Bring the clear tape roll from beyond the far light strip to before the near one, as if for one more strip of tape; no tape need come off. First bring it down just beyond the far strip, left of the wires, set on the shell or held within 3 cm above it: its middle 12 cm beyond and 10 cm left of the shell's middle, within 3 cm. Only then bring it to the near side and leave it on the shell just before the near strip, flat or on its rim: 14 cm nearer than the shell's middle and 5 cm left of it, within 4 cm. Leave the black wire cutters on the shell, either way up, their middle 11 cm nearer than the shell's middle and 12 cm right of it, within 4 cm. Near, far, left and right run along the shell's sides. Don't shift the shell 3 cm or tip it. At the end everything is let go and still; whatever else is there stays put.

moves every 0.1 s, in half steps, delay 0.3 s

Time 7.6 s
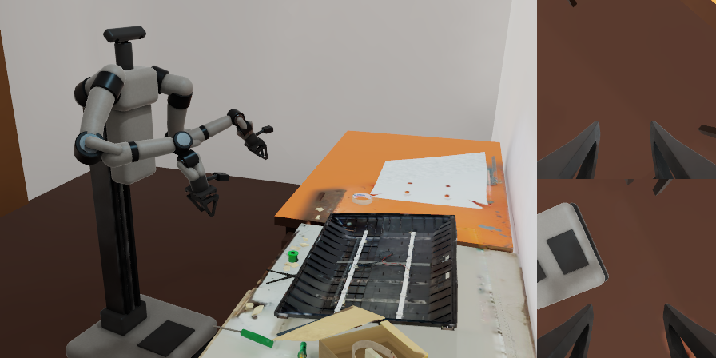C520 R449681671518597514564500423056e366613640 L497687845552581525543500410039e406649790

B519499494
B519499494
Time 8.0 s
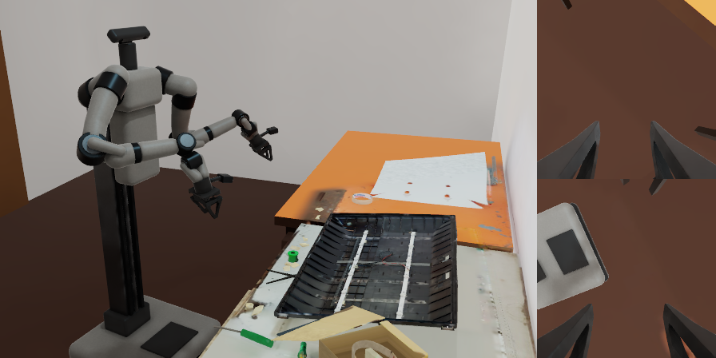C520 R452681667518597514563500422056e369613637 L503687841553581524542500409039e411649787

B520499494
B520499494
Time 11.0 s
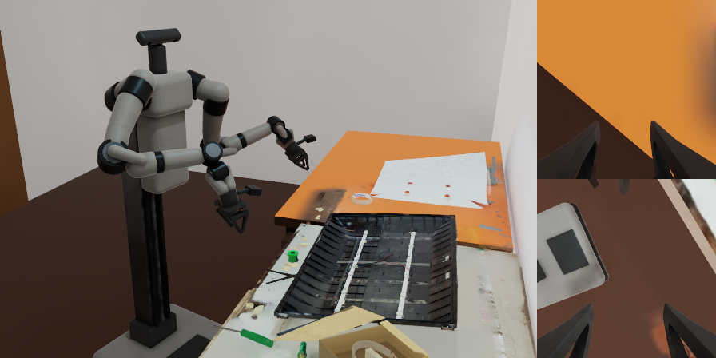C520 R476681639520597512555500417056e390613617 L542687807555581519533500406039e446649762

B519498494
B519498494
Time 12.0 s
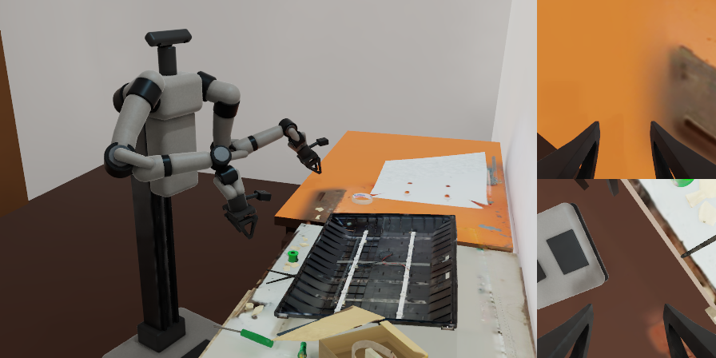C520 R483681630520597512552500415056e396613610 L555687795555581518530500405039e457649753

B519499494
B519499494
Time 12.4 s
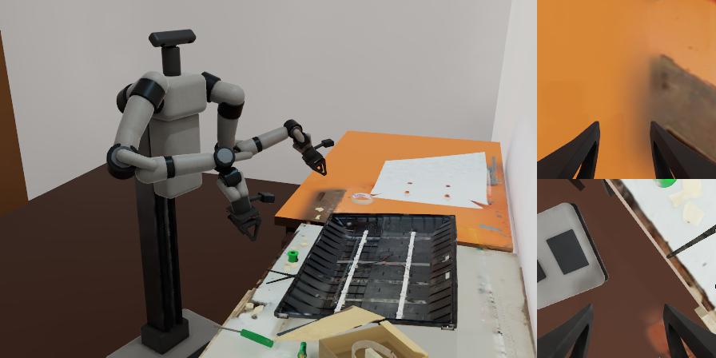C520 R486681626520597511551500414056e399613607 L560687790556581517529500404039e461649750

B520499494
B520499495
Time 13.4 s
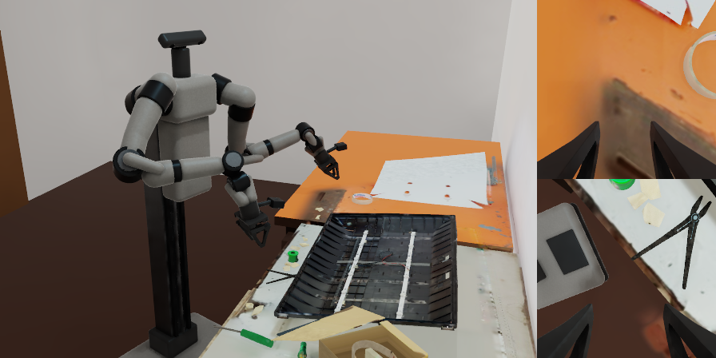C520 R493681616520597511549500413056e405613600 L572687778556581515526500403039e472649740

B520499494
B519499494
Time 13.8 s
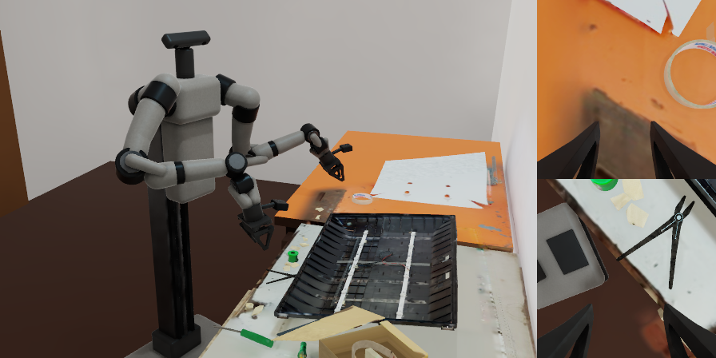C520 R495681611521597511548500412056e408613597 L576687773556581515525500403039e476649736

B519499494
B520499494
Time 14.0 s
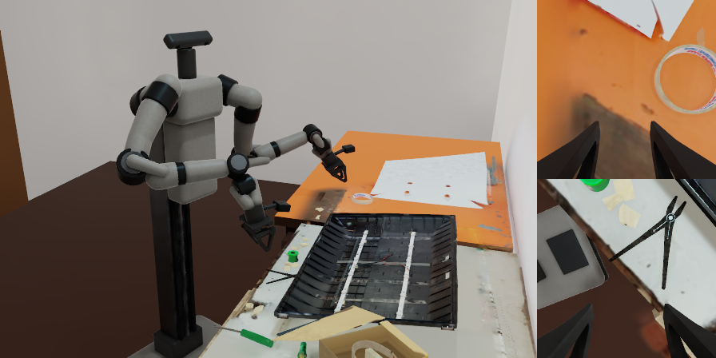C520 R496681609521597510547500412056e409613595 L579687770556581514524500403039e478649735

B515499496
B510499498
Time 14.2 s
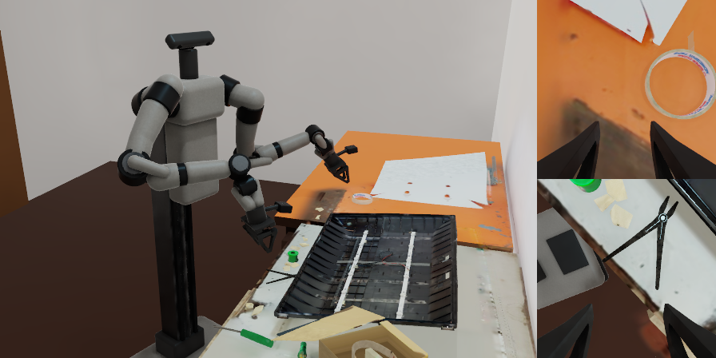C520 R498681607521597510546500411056e410613594 L581687768556581514523500403039e480649733

hold
hold
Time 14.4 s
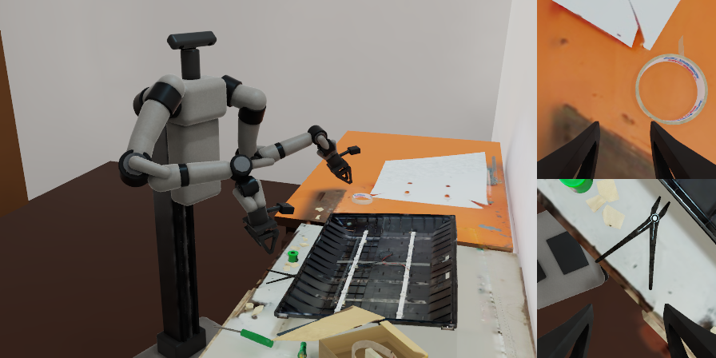C520 R499681605521597510546500411056e411613593 L583687765557581514523500403039e482649731

hold
hold
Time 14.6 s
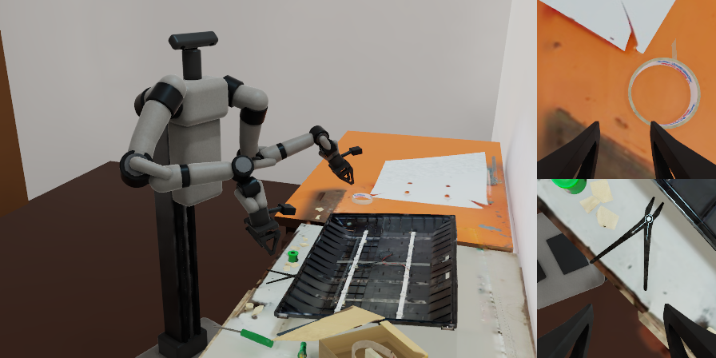C520 R500681605521597510546500411056e412613592 L584687764557581513523500403039e483649730

R513524497500502500487 L521516503
R526548493500502500487 L544532505500502500500
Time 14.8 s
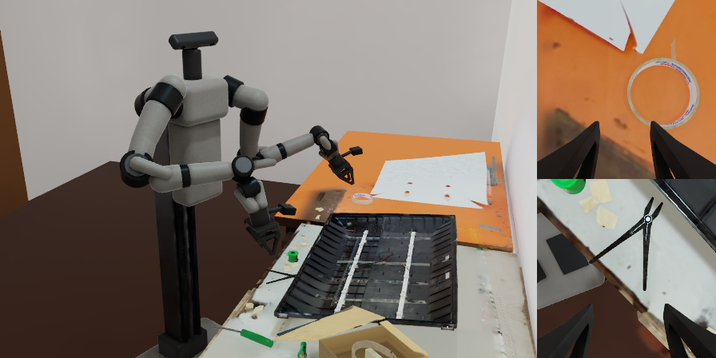C520 R500681604521597510546500411056e412613592 L584687764557581513523500403039e483649730

R540566495500502500480 L554540504500506500500
R545572503502500499487 L551534507
R538568507502500499488 L536532508
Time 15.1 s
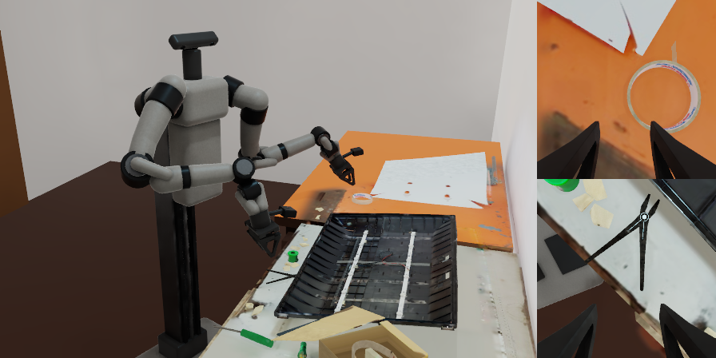C520 R502686601520598509544499410042e414615593 L587691764556582513522500403039e486648730

R528560508502500499495 L523536502
R518544508 L513536500
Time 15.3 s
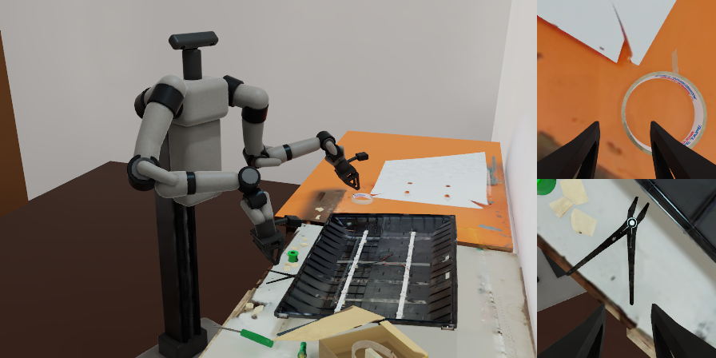C520 R506693601520597509544499410028e418618595 L592695765556582512521500402039e490647731

R509534508 L506534500
R507516505 L504516499
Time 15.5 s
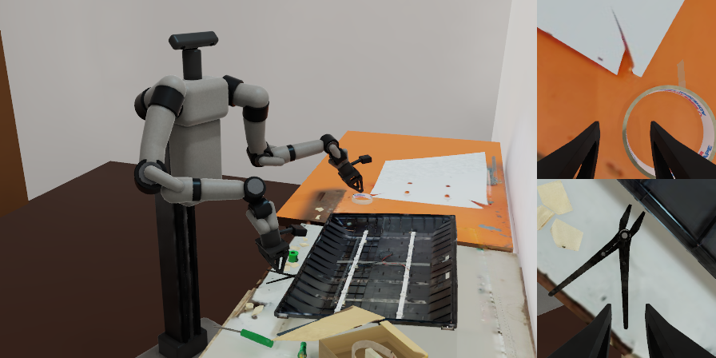C520 R508699601521597509544499410024e421621597 L595698765557581512521500402039e492646731

R505506503 L503504500
R504500502 L506498500
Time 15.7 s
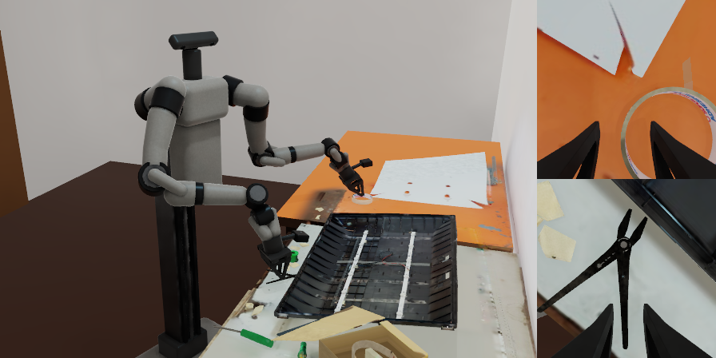C520 R509702601521597510544500410023e422623598 L595702765556582511521499402039e493645730

R504500502
hold
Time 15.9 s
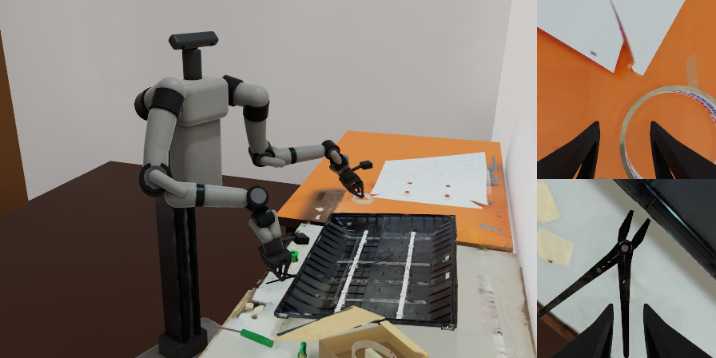C520 R509703602520597510544500410023e422623598 L595703765556582511521499402039e493645730

hold
hold
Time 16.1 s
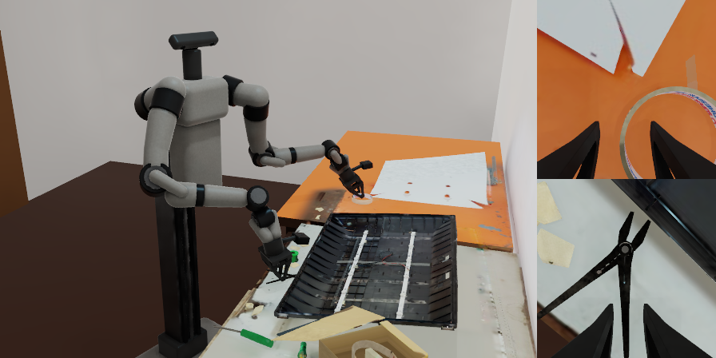C520 R509703602521597510544500410023e423623598 L595702765557582511521499402039e493645730

hold
hold
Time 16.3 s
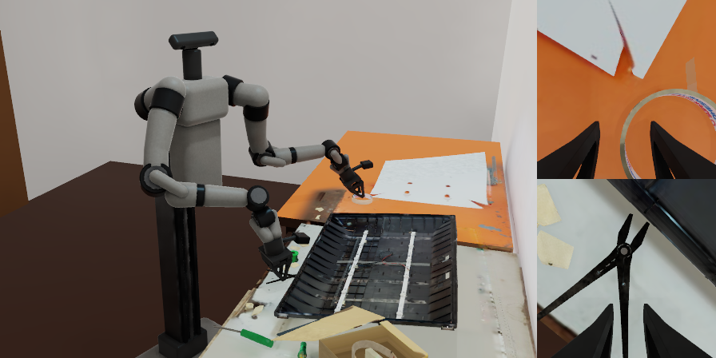C520 R510703602521597509544499410023e423623598 L595702766557582512521500402039e493645730

hold
R500504500 L500500500500502500461
R500508500 L500500500500502500461
R498508501 L498500501500500500475
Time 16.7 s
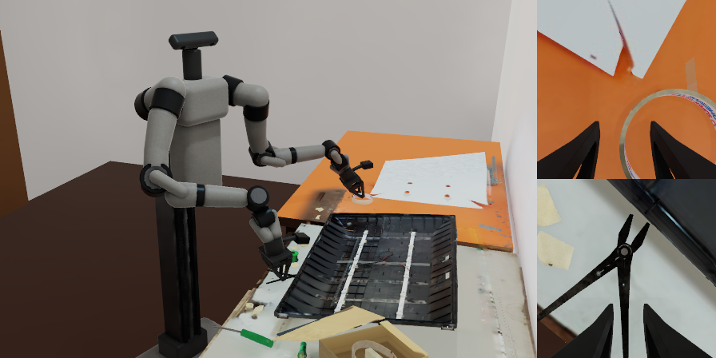C520 R510703602521597509544499410023e423623598 L595703765557582512520500402039e494645730

R500508500 L496500501500500500495
R500506500500500500494 L497498503500500500495
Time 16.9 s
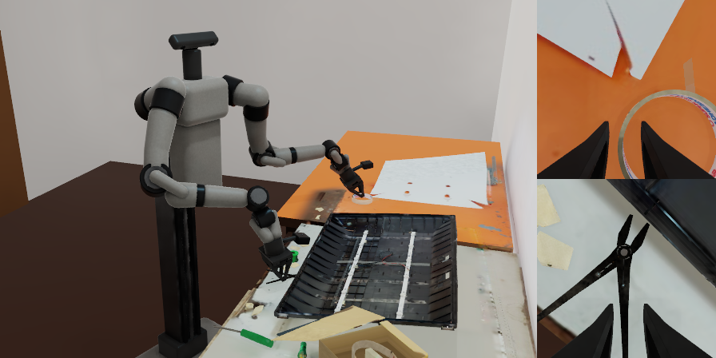C520 R510704602521597509544499410023e423624599 L596702765557581511520500402006e494645731

R500506500500500500494 L496500501498498501495
R500506500500500500479 L496502498
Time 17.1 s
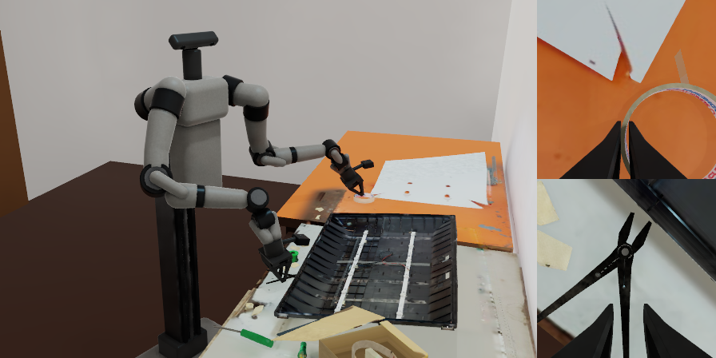C520 R510705602521597509544499410023e423624599 L596702765557581511520500402006e494645731

R499504498500500500482 L496502498
R494500500500500503492 L496502501
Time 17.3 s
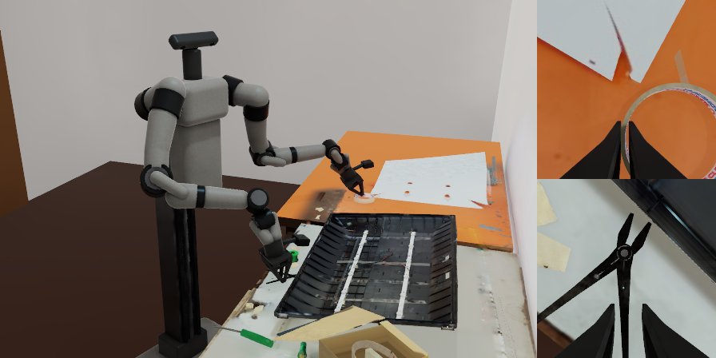C520 R510705602521597509544499410018e423624599 L596702765557581511519500402006e494645731

R496500501500500503492 L494502502
R494500500500500503492 L496502501
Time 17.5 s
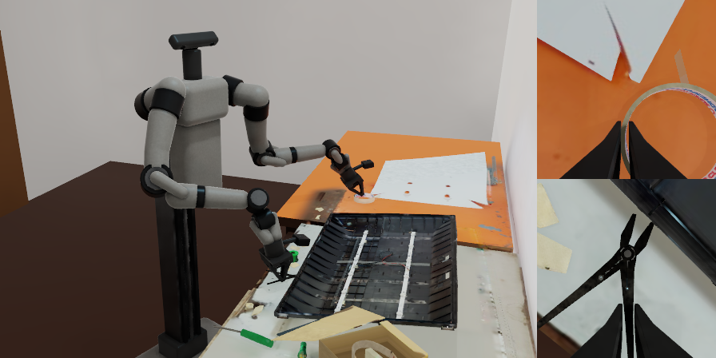C520 R510705602521597510544499410009e423624599 L596702765557581511519500402006e494645731

R483476504 L497470500
R474448507 L498436501
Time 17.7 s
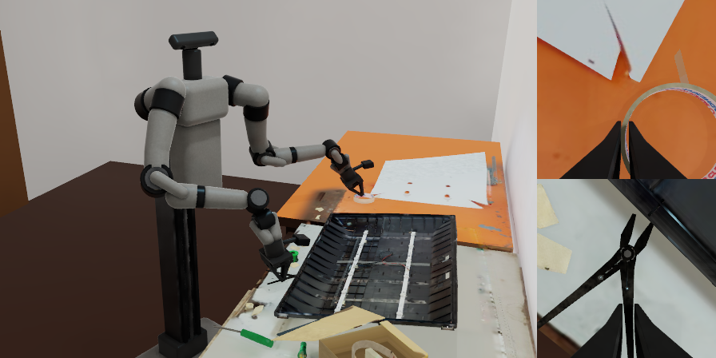C520 R510705602521597510544499410009e423624599 L596702765557581511519500402006e494645731

R488410508 L504404478502504496495
R506386498 L501398452500506497495
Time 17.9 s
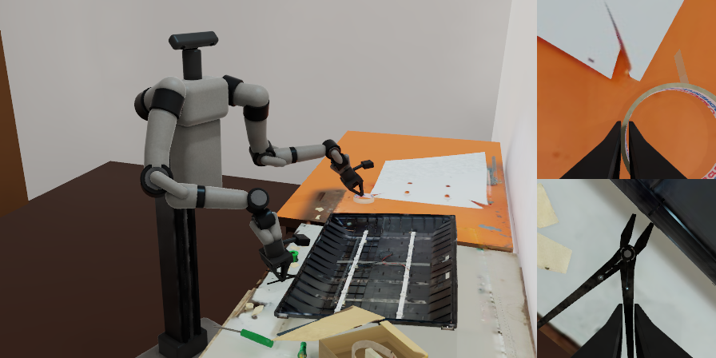C520 R509704602520597509544499410009e422623598 L595701765556582511520500402006e494645731

R558410500 L495434412499512496495
R600448503 L490476390499514496495
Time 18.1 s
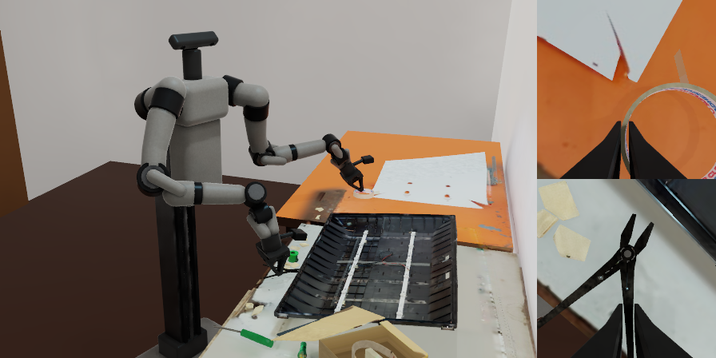C520 R507697603520598509544500410009e421620596 L596692763556582511519500402006e493645731

R623480508 L486506367497518500495
R628488516503496497492 L481512368497516503495
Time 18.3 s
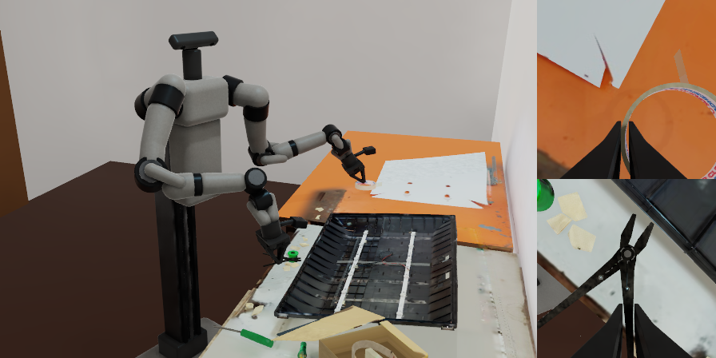C520 R511686602520598508544499410009e425617595 L596681757559580510516500401006e492646730

R611492515503496497492 L488502376500514500495
R594490514 L488500373499516498495
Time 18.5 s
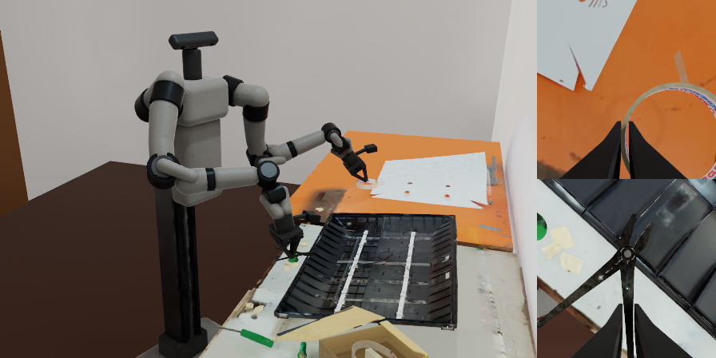C520 R522685602519598509543499410009e434615597 L595682743560580504509499400006e490648726

R553488510 L488500373499516498495
R521488506 L491496376500516497495
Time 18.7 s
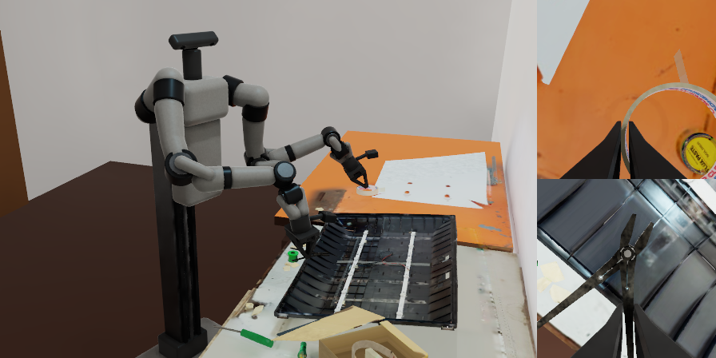C520 R533686603519598509544500410009e444614600 L594682730560580501503499400006e488650722

R503492503 L489498374500514497495
L491496376500514497495
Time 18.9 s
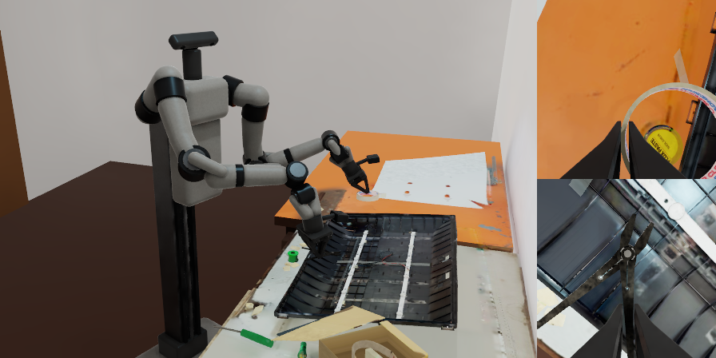C520 R540686604520598509544500410009e450613603 L593682717560580497497499400006e487651718

L494492373497516497495
L497488374499516496495
